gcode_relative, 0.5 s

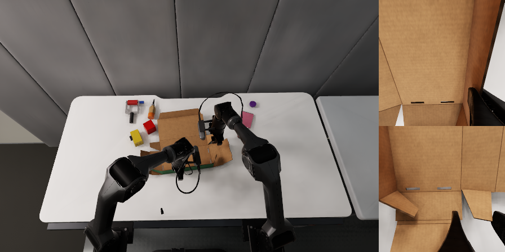R 429 -116 67, -3 10 -99, 99 11 -1, 45. L 279 53 51, -2 15 -99, -99 -15 0, 2. Camera -46 5 1025, 49 -1 -87, 0 -100 1

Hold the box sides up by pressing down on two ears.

T1 G91 G1 X-26.5 Y-5.0 Z4.9 A-2.8 B1.3 C-2.4 S45.5
T2 G91 G1 X0.0 Y0.0 Z0.0 A0.0 B0.0 C0.0 S0.6
